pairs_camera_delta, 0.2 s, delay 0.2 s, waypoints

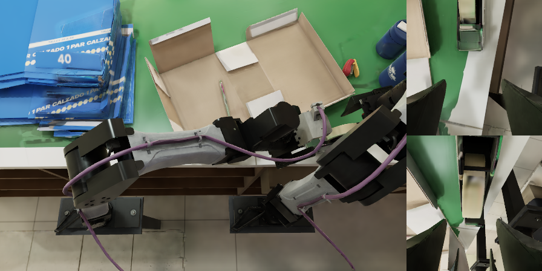R 377 -26 718, -1 31 95, 24 92 -30, 62. L 228 18 719, 82 0 57, 21 93 -31, 69. Camera 796, 0 -32 -95

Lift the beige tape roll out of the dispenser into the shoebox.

R: position x=+3 y=+4 z=-3 rotation rx=-0.2 ry=+0.8 rz=+0.9 grip=-1 | L: position x=+26 y=-5 z=+6 rotation rx=+0.1 ry=+2.1 rz=-1.2 grip=+1
